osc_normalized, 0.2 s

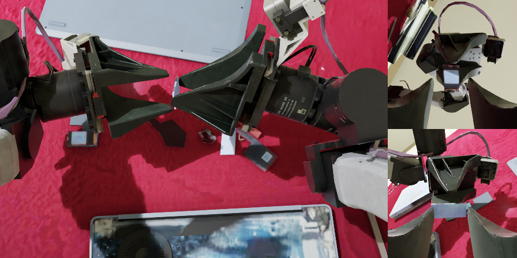R 415 34 148, 27 95 14, 82 -15 -55, 42. L 418 68 136, 27 -96 -12, 58 6 81, 44. Camera 158 12 702, 35 2 -94, 1 -100 -2

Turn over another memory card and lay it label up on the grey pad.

[-0.012, 0.007, 0.001, 0.007, 0.018, -0.003, 0.31, -0.013, -0.032, -0.002, -0.001, -0.003, -0.022, -0.01]
